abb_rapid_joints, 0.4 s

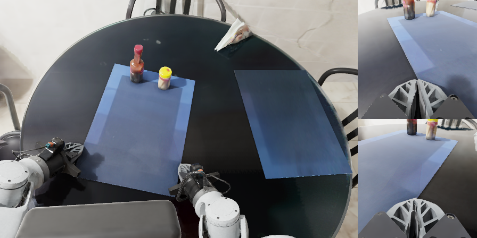R joints -119 -94 101 -112 -13 18 27, 384 -192 8, 83 21 -52, 26 -97 3, 0. L joints 96 -78 -87 -94 10 20 -38, 464 113 8, 67 -52 -53, -63 -78 -3, 0. Camera -5 -20 863, 54 -17 -82, -10 -99 14
T_ROB_R: MoveAbsJ [-118.7,-94.4,101.0,-111.8,-13.5,18.3,26.7], vmax, fine, tool0;
T_ROB_R: g_MoveTo 0.0;
T_ROB_L: MoveAbsJ [95.9,-78.3,-87.0,-93.5,10.0,20.4,-38.5], vmax, fine, tool0;
T_ROB_L: g_MoveTo 0.0;

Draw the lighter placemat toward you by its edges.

T_ROB_R: MoveAbsJ [-123.6,-95.0,100.0,-114.0,-13.1,16.9,27.5], vmax, fine, tool0;
T_ROB_L: MoveAbsJ [100.6,-77.1,-87.8,-96.8,9.1,20.1,-40.1], vmax, fine, tool0;
